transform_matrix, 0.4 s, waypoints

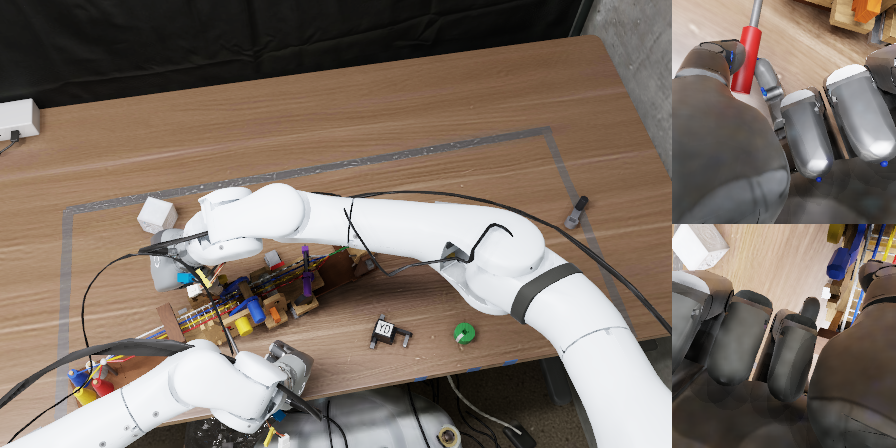R 482 222 156, 24 -35 -91, -46 -86 21, 37, tips -64 -140 233, -61 -187 234, -30 -145 134, -9 -147 131, 10 -153 122. L 347 176 66, 64 54 -55, 17 -80 -58, 10, tips -56 159 220, -57 178 222, -30 153 127, -9 155 123, 10 161 115. Camera 47 80 1131, 46 -9 -88, -19 -98 0
right matrix: 0.852 -0.463 0.244 0.482 -0.369 -0.862 -0.347 0.222 0.371 0.205 -0.906 0.156; gripper: 0.037; thumb: -0.064 -0.140 0.233; index: -0.061 -0.187 0.234; middle: -0.030 -0.145 0.134; ring: -0.009 -0.147 0.131; little: 0.010 -0.153 0.122
left matrix: 0.751 0.167 0.638 0.347 -0.279 -0.796 0.537 0.176 0.598 -0.582 -0.551 0.066; gripper: 0.010; thumb: -0.056 0.159 0.220; index: -0.057 0.178 0.222; middle: -0.030 0.153 0.127; ring: -0.009 0.155 0.123; little: 0.010 0.161 0.115

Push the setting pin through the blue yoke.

right matrix: 0.849 -0.470 0.242 0.487 -0.375 -0.858 -0.350 0.214 0.372 0.206 -0.905 0.126; gripper: 0.030; thumb: -0.063 -0.143 0.232; index: -0.060 -0.183 0.233; ring: -0.009 -0.147 0.130
left matrix: 0.751 0.167 0.638 0.347 -0.280 -0.796 0.537 0.176 0.598 -0.582 -0.551 0.066; gripper: 0.000
